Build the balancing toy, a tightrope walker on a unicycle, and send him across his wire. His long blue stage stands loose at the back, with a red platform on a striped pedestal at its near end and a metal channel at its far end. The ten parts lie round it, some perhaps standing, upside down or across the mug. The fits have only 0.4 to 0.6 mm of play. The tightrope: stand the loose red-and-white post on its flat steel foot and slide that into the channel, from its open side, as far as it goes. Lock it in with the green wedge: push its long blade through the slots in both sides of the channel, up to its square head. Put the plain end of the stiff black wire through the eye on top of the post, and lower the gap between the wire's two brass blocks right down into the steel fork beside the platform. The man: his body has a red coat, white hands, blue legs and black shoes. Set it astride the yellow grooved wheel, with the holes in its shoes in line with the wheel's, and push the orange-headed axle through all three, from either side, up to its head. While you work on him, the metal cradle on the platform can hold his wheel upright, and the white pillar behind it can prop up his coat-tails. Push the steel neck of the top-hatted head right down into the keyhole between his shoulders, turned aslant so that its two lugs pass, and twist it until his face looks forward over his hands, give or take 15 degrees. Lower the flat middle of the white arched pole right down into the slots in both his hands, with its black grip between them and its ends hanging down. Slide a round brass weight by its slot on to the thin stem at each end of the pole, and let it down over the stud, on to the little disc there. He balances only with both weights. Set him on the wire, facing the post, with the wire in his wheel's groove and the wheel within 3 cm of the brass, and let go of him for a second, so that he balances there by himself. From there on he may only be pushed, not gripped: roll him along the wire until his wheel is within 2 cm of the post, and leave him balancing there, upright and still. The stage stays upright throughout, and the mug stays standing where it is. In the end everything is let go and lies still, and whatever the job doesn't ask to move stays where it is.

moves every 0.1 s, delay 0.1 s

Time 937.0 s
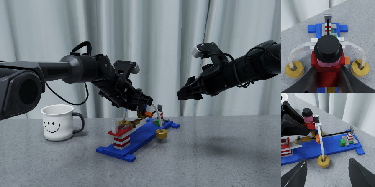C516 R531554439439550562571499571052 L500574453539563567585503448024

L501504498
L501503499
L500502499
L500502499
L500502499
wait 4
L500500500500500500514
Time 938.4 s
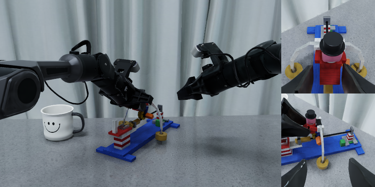C516 R531554439439550562571499571052 L500573453540562567585502448037

L499507500
L499507500
L499507500
L499507500
L499507500
L500506500
L500506500
L499505499
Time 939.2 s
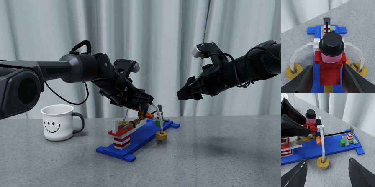C516 R531554439439550562571499571052 L500573453540562567585502448037

L499503499
hold
hold
hold
L496496495
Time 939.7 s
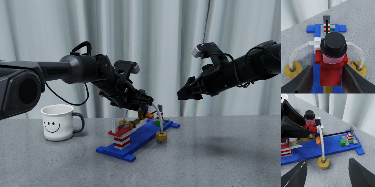C516 R531554439439550562571499571052 L500574453540563567585502448037

L493490490
L491485489501500499500
L489480490503500498500
L488485496505500497500
